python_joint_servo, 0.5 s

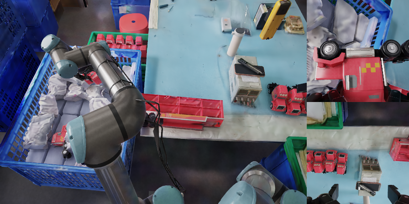R joints 44 -128 110 -94 -69 -42, 372 -285 439, 49 0 -87, 0 100 0, 88. L joints 122 -61 72 -100 -117 -167, 580 596 232, 21 -41 -89, 27 -85 45, 69. Camera -168 279 1123, 56 2 -83, 4 -100 0
right.servo_j([0.776, -2.230, 1.925, -1.644, -1.208, -0.728])
right.gripper.move(0.088)
left.servo_j([2.122, -1.059, 1.264, -1.745, -2.046, -2.914])
left.gripper.move(0.069)

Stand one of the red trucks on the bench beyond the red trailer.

left.servo_j([1.883, -1.062, 1.345, -1.684, -2.282, -3.506])
left.gripper.move(0.029)
